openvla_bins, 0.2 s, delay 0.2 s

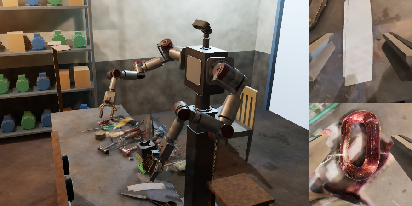R -357 111 2193, -19 96 -22, -94 -12 32, 72. L -17 353 1464, -44 86 25, -15 -34 93, 58. Camera 899, 0 -94 -34

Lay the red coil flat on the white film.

128 133 129 128 128 128 224 128 120 125 128 128 128 180
